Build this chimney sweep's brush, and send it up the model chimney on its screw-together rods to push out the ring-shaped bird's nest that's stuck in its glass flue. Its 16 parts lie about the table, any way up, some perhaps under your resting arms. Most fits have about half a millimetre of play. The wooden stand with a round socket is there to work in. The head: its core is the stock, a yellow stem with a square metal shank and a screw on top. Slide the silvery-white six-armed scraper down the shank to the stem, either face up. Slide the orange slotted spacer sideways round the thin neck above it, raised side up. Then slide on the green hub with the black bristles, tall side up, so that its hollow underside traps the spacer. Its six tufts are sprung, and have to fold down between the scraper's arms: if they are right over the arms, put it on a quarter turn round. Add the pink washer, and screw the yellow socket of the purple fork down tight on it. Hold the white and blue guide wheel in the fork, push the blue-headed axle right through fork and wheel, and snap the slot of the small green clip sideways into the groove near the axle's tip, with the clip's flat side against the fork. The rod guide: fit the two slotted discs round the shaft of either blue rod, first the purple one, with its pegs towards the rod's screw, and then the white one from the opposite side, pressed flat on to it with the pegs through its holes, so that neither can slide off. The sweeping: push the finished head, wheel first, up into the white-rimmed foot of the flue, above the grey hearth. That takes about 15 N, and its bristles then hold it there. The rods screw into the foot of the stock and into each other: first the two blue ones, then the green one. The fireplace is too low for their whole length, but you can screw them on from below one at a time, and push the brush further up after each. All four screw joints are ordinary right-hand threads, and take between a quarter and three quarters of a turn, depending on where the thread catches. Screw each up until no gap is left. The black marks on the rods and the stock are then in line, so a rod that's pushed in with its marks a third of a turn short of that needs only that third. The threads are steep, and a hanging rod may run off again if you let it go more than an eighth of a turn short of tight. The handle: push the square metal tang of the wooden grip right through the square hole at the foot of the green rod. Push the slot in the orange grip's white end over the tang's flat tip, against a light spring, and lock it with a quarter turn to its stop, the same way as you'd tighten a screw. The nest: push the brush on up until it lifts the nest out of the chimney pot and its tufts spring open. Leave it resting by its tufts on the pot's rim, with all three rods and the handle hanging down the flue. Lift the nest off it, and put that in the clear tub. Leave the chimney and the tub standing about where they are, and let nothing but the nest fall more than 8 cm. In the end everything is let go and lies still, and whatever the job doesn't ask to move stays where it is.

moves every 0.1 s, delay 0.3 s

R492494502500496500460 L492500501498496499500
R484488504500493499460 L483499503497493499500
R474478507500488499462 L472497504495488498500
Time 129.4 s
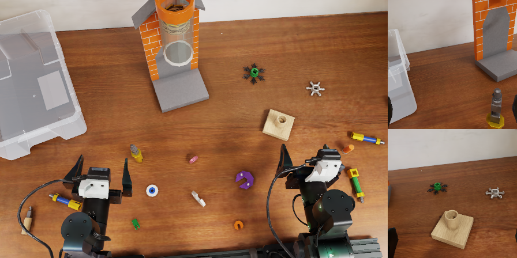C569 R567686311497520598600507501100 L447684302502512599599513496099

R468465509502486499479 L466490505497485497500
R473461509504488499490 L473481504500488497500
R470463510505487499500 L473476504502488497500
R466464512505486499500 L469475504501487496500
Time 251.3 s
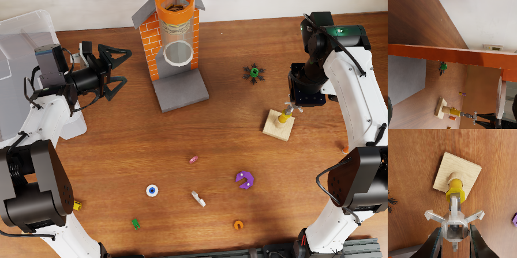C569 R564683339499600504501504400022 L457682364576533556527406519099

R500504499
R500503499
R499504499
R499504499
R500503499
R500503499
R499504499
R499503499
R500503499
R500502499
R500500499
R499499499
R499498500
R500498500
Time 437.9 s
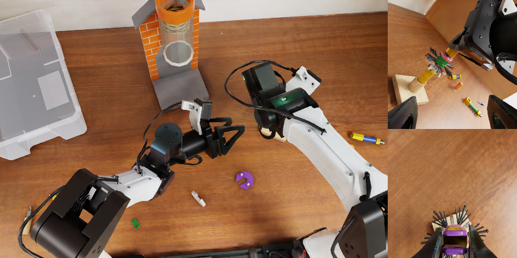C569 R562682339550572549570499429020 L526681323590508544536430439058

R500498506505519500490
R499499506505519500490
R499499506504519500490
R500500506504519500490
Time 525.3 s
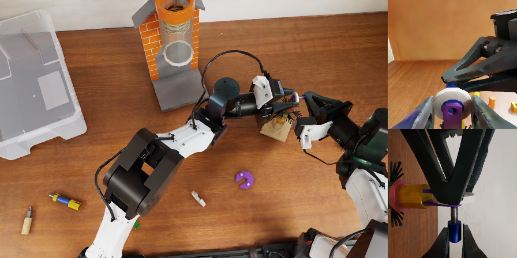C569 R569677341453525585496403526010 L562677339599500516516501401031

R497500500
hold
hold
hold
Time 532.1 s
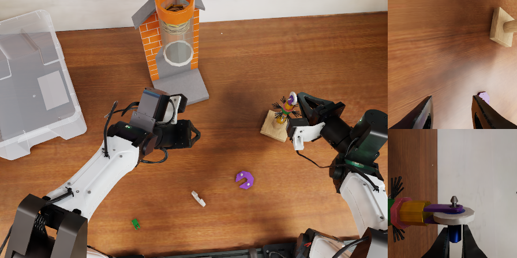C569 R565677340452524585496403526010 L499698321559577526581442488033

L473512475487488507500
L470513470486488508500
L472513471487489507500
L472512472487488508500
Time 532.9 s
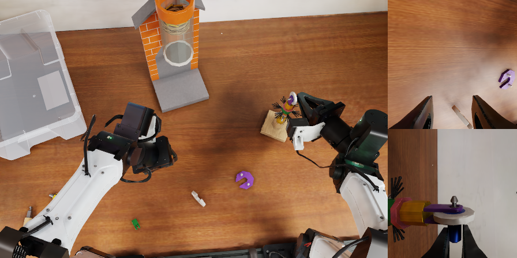C569 R565677340452524585496403526010 L484701305543589514587455520033

L474510467486489509500
L474510467487489509500
L473509463486488510500
L474508463486489510500
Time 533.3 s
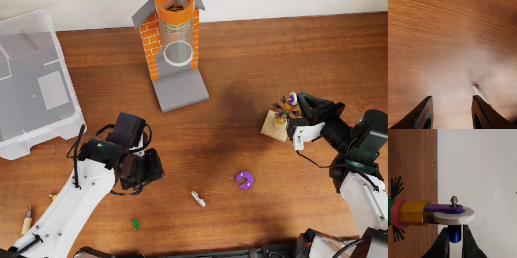C569 R565677340452524585496403526010 L477702295535594505587466534033

L475508464487489510500
L475509463486489510500
L476509464487490510500
L480514471489491509500
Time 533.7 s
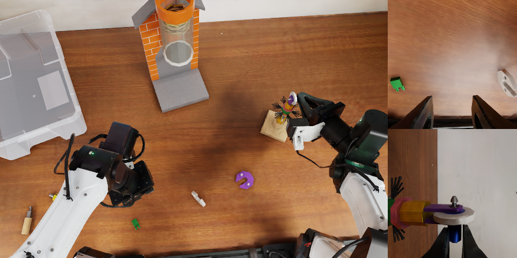C569 R565677340452524585496403526010 L470702284527596495586478546033

L484518476491493507500
L486520478491494507500
L488518480492495506500
L491514485494496505500
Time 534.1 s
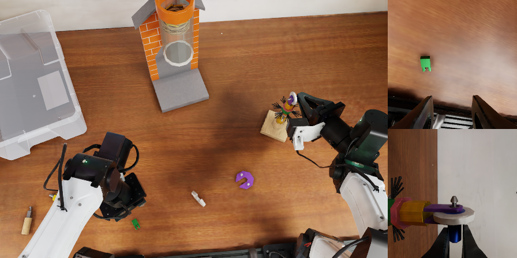C569 R565677340453524585496403526010 L464703276521597487583489555033

L493514488496497504500
L494514491497497503500
L494515492497498502500
L495515492497498502500
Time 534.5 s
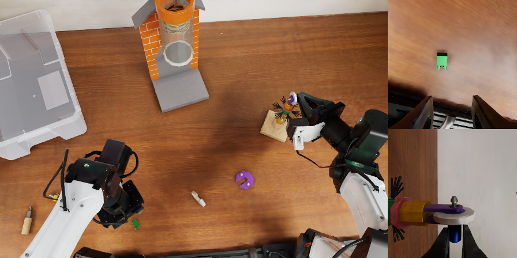C569 R565677340453524585496403526010 L462707271518597482581496558033

L495516492496498502500
L495515491496499502500
L495512491495499502500
L495510490495499503500
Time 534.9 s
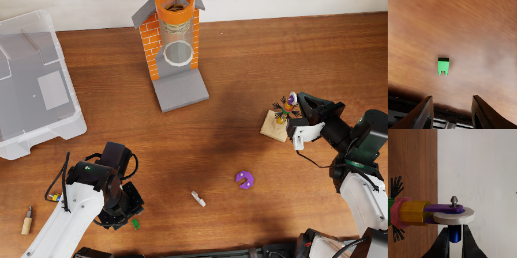C569 R565677340453524585496403526010 L462710271518597484580495559033

L496509491495499503500
L496509491495499502500
L496509491495499502500
L496509491495499502500
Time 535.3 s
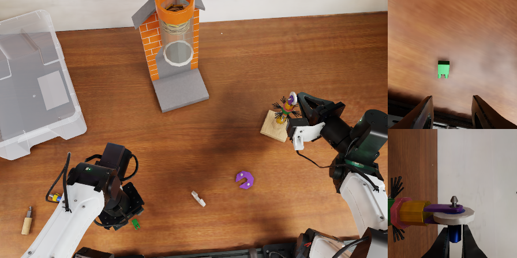C569 R565677340453524585496403526010 L462711271518597484580495559033

L496509491495499502500
L496509491496499502500
L496507493497499502500
L497503497
L498502498
L498502498
L498502498
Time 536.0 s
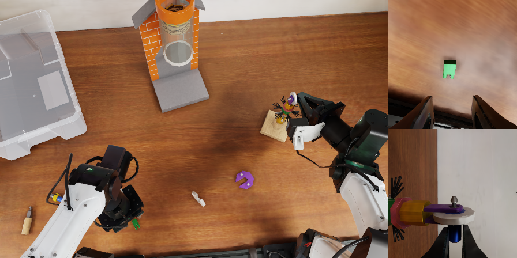C569 R565677340453524585496403526010 L461712270517597481580498560033

L498502498
L498502498
L498502498
L499502498
L499502498
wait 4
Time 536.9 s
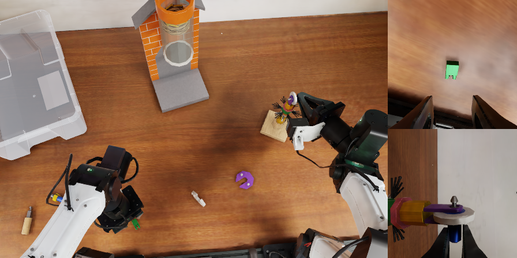C569 R565677340453524585496403526010 L461713269516597480580499560033

L500509500499504500500
L500516501499507500500
L500514499499507500500
L500512498499508500500
L501511499500508500500
L501512498500508500500
L501510498500508500500
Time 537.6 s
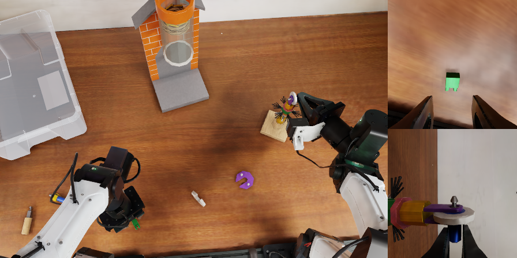C569 R565677340453524585496403526010 L461717270515597479581500558033

L501507498500507500500
L501507498500506500500
L501508499500505500500
L502508499500504500500
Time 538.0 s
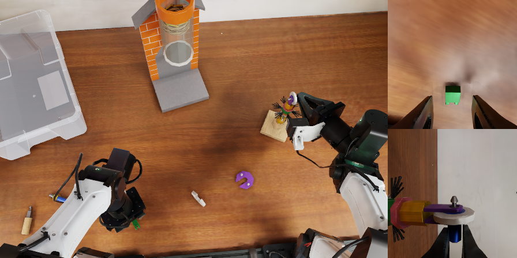C569 R565677340453524585496403526010 L461721270514597479584500555033

L502506498500504499500
L502503498500504499500
L502503497499504499500
L502503497499504499500
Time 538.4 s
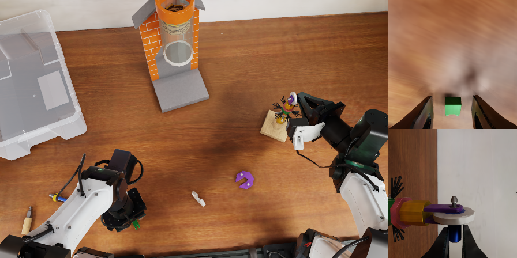C569 R565677340453524585496403526010 L460723270514597479584500554033

L502503497499503499500
L502503497499503499500
L502503498499503499500
L502503497499503499500
L502503497499504499500
L502503497499504499500
L502503497499503499500
L502503498499503499500
L502503497499503499500
L502503497499503499500
L502502497499503499475
L502502497499503499475
L501502497499503500489
L501502497499503500500
L501502497499503500500
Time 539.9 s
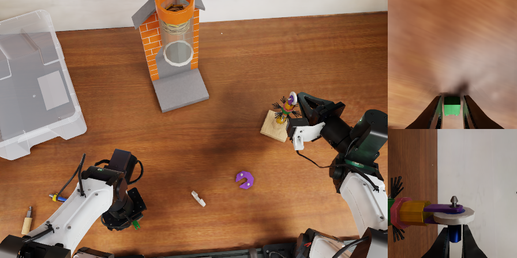C569 R565677340453524585496403526010 L461723270514597479585499553015

L501502497499503500500
L501502497499503500490
L501502497499503500490
L501502497499503500504
L501502497499503500500
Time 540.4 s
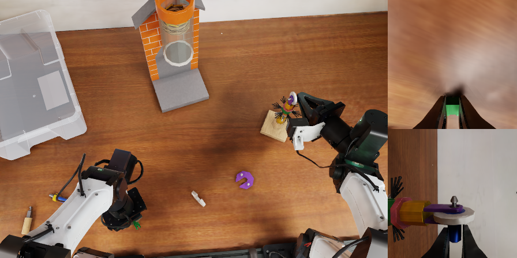C569 R565677340453524585496403526010 L461723270514597479585499553012

L501502497499503500490
L501502497499503500490
L501502497499503500504
L501502497499503500500
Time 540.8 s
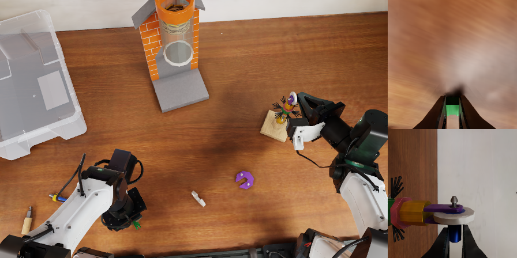C569 R565677340453524585496403526010 L461723270514597479585499553012

L501502497499503500490
L501502497499503500490
L501502497499503500504
L501490497499503500500
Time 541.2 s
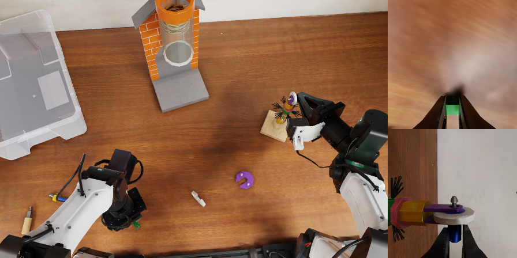C569 R565677340453524585496403526010 L461723270514597479585499553012

L501478497499503500490
L506460508503505498490
L513445528511507494504
L522453543517510490500
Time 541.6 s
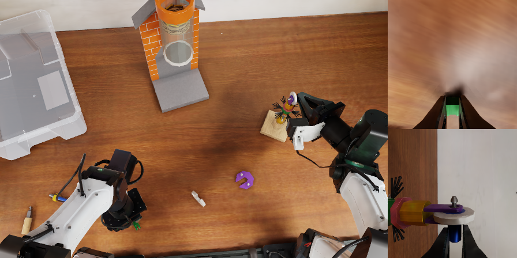C569 R565677340453524585496403526010 L460723268513596476585501553012

L526468545518512488490
L525480537514512489490
L528483536513513488504
L532483538514514487500
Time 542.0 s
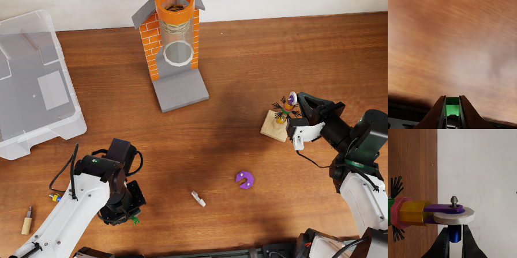C569 R565677340453524585496403526010 L462711274514597481588496548012

L530483535513513488490
L531481534513514488490
L534480536514515487504
L532480533513514488500
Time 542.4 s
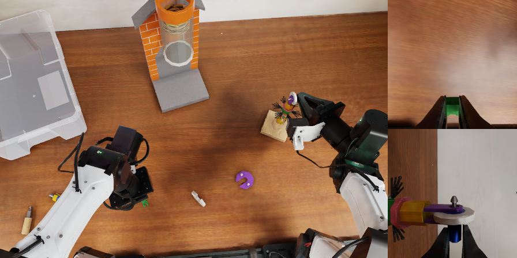C569 R565677340453524585496403526010 L470708286522597493592482535012

L533479532513515488490
L535478533514515488490
L533478531513514488504
L534477530513515488500
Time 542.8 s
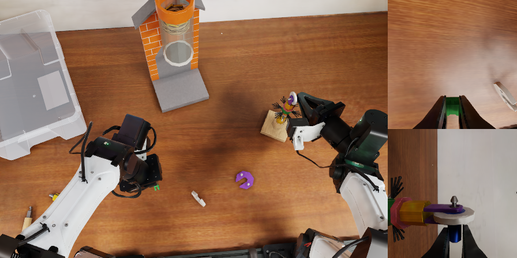C569 R565677340453524585496403526010 L476706294528596501593472523012

L537475531514516488490
L535476528513515489490
L536474527514515489504
L538473528515516488500
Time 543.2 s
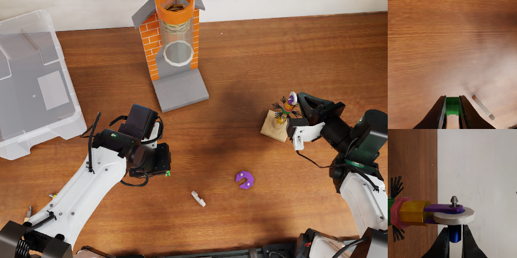C569 R565677340453524585496403526010 L483704303537593508593463508012

L535474525513515489490
L536473524514516489490
L539471525516517488504
L535472521514515490500
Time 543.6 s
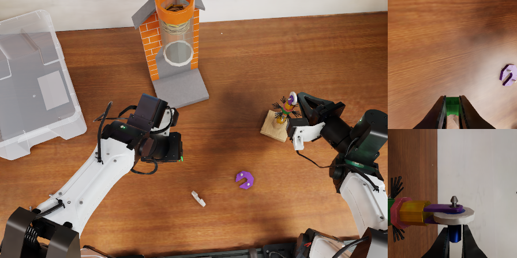C569 R565677340453524585496403526010 L492700312545588515589456491012

L536471520514516490490
L540469522516517489490
L535471519514515490504
L536470517515516490500
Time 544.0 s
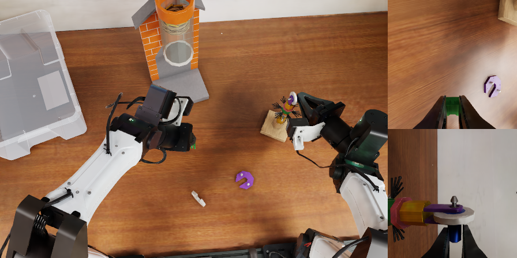C569 R565677340453524585496403526010 L500696319553583520584452475012

L540468519517517489490
L535470515514515490490
L536469513515516490504
L540466515517517489500
